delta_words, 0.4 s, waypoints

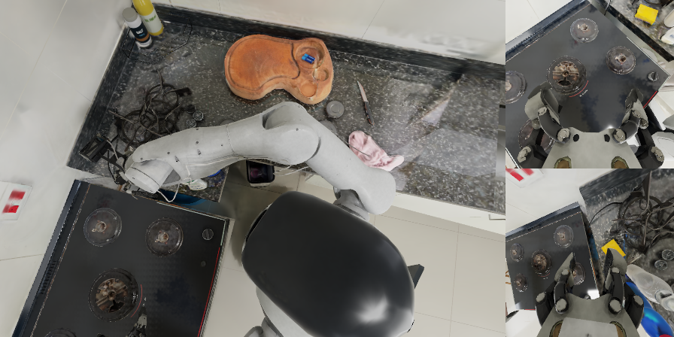R -385 742 156, -67 73 15, 45 23 86, 54. L -386 831 -288, -43 59 68, 83 -4 56, 120. Camera 1010, 0 98 20, 100 0 0

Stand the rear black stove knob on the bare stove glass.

R left 14 up 44 away 33 tipnear 1 cw 3 tipleft 6 open 1
